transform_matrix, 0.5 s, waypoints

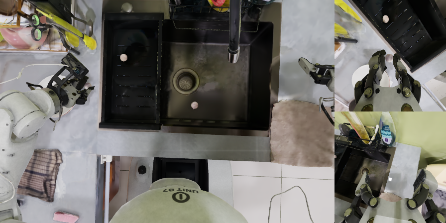R 460 -354 426, 79 21 -58, 25 -97 -1, 120. L 372 312 297, 38 -33 -86, -65 -76 1, 18. Camera 295 7 1075, 0 6 -100, 3 -100 -6
right matrix: 0.561 0.247 0.790 0.460 0.136 -0.969 0.206 -0.354 0.817 -0.008 -0.577 0.426; gripper: 0.120
left matrix: 0.663 -0.647 0.376 0.372 -0.555 -0.762 -0.332 0.312 0.502 0.012 -0.865 0.297; gripper: 0.018

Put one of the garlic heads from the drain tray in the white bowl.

left matrix: 0.790 -0.515 0.333 0.353 -0.476 -0.857 -0.198 0.401 0.387 -0.002 -0.922 0.305; gripper: 0.000
